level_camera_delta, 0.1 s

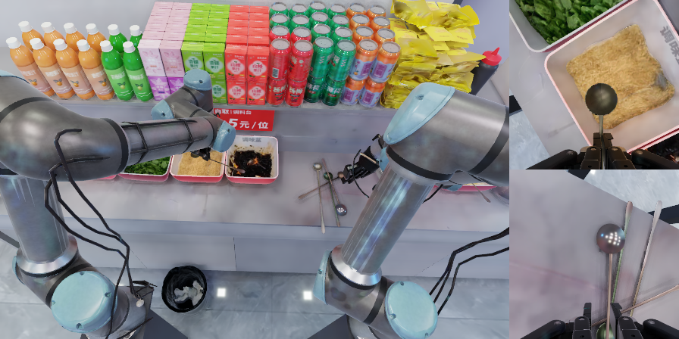R 369 983 617, -36 93 -2, -90 -36 -26, 23. L -145 886 645, -1 99 -12, 53 10 84, 5. Camera 1052, 2 83 56, 100 -3 0

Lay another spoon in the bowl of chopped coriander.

R484506501498505501499 L476500503500511499495
